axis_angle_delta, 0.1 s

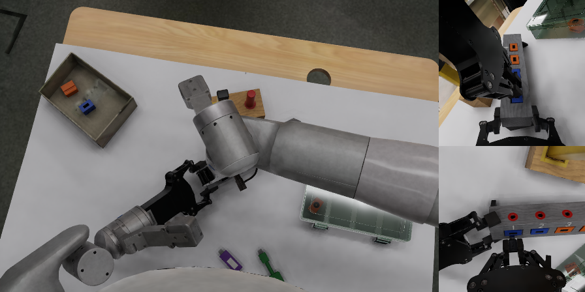R 304 41 75, 2 2 -100, 59 -80 -1, 12. L 295 75 42, 71 -60 -36, -69 -52 -50, 44. Camera 134 17 944, 24 4 -97, 18 -98 0

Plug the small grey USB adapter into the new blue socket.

right position: 0.4 0.0 -0.1; rotation: -0.39 -0.92 0.00 0.4; gripper: 0.0
left position: 0.0 0.0 0.0; gripper: 0.0
